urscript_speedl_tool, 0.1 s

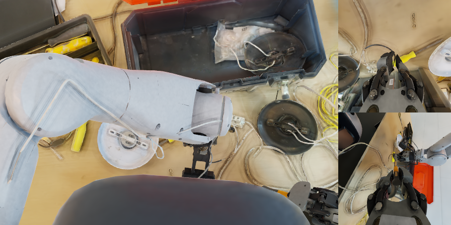R 242 845 -29, -87 44 23, -32 -85 42, 13. L 59 980 93, 2 99 -13, -99 3 12, 2. Camera 1027, 0 99 17, 100 0 0

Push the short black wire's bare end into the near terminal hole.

speedl(in_tool([0.000, 0.000, 0.000, 0.00, 0.00, 0.00]), a=5) # right
rq_move(255) # right
speedl(in_tool([0.026, 0.021, -0.083, 0.20, 0.50, -0.49]), a=5) # left
rq_move(255) # left
